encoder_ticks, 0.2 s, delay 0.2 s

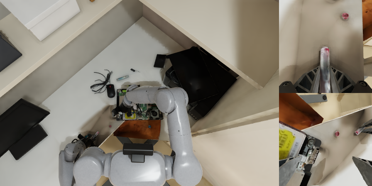R joints -162 100 121 -84 -10 -34 -14, 284 144 77, -35 47 -81, -39 71 58, 82. L joints 157 -75 -125 -128 4 21 -50, 135 305 12, 45 -27 -85, -53 -85 -1, 15. Camera 67 0 1232, 31 1 -95, 4 -100 1
200,3189,3424,1097,1931,1658,1886,82,3839,1193,628,590,2090,2283,1478,15

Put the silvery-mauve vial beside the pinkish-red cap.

200,3189,3424,1097,1931,1658,1886,82,3879,1181,576,535,2108,2234,1438,0
